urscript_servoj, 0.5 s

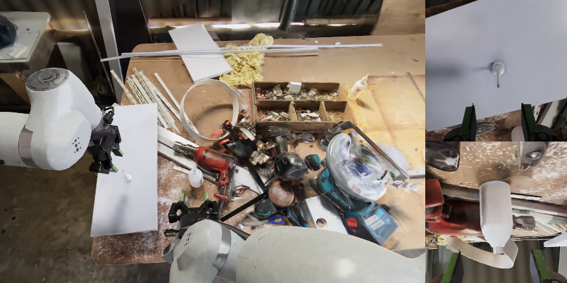R joints 37 2 18 -153 -104 137 -31, 361 12 117, 80 0 -60, 0 100 0, 66. L joints -18 -12 9 -140 2 128 -88, 448 237 220, -1 1 -100, 98 -20 -1, 45. Camera 132 -32 886, 48 -2 -88, -5 -100 0
servoj([0.6498, 0.0314, 0.3075, -2.6654, -1.8124, 2.3877, -0.5356]) # right
rq_move(63) # right
servoj([-0.3136, -0.2180, 0.1635, -2.4519, 0.0363, 2.2349, -1.5316]) # left
rq_move(124) # left

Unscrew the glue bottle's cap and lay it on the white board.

servoj([0.6440, 0.0335, 0.3081, -2.6606, -1.8129, 2.3909, -0.5391]) # right
rq_move(64) # right
servoj([-0.3136, -0.2088, 0.1628, -2.4452, 0.0363, 2.2349, -1.5316]) # left
rq_move(122) # left
